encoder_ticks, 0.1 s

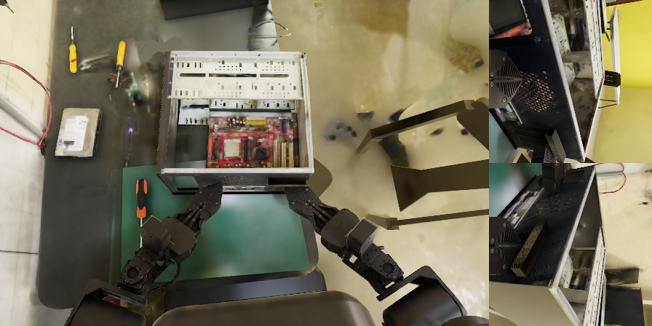R joints 50 -28 2 -131 -12 -2 16, 314 -126 96, 76 58 -29, 60 -80 -2, 0. L joints 37 23 -11 -135 4 17 -17, 331 38 104, 72 -61 -32, -64 -76 1, 0. Camera 151 -4 817, 31 -4 -95, -11 -99 0
2616,1728,2075,563,1907,2026,2228,0,2467,2305,1918,515,2089,2237,1853,0

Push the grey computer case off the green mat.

2597,1727,2068,567,1900,2035,2228,1,2452,2298,1915,526,2090,2233,1854,0
